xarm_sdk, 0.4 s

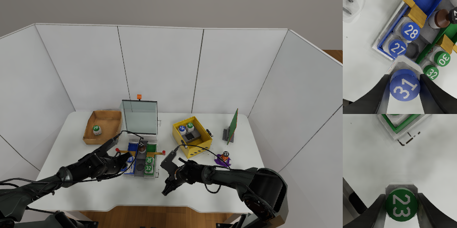R 205 -57 106, 21 28 -94, 79 -61 -1, 33. L 241 162 162, 40 -18 -90, 50 -78 38, 32. Camera -103 -45 923, 65 -1 -76, 1 -100 2
right.set_servo_cartesian([204.8, -56.5, 105.8, -179.6, -20.2, 52.2])
right.set_gripper_position(279)
left.set_servo_cartesian([241.0, 162.0, 162.4, 157.4, -12.5, 38.1])
left.set_gripper_position(276)

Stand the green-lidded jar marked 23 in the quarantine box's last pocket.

right.set_servo_cartesian([246.7, -62.9, 148.3, -179.4, -20.5, 48.3])
right.set_gripper_position(0)
left.set_servo_cartesian([221.6, 161.0, 122.0, 163.3, -10.5, 34.2])
left.set_gripper_position(0)
